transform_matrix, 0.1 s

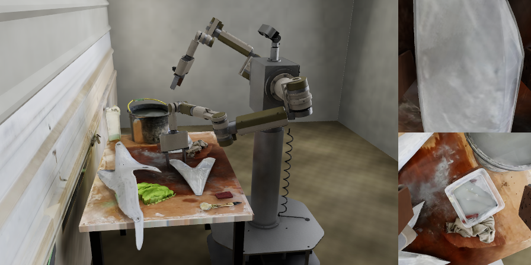R 483 -205 393, 40 -16 -90, -38 -92 0, 84. L 499 38 24, -6 16 -99, -93 -38 -1, 84. Camera 565 1775 835, -10 -93 -34, -99 11 0
right matrix: 0.834 -0.384 0.397 0.483 -0.348 -0.923 -0.164 -0.205 0.429 -0.002 -0.903 0.393; gripper: 0.084
left matrix: 0.373 -0.926 -0.056 0.499 -0.912 -0.377 0.159 0.038 -0.168 -0.008 -0.986 0.024; gripper: 0.084

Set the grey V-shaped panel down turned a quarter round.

right matrix: 0.837 -0.383 0.391 0.480 -0.346 -0.924 -0.164 -0.203 0.424 0.002 -0.906 0.389
left matrix: 0.373 -0.926 -0.056 0.499 -0.913 -0.377 0.158 0.036 -0.168 -0.008 -0.986 0.024
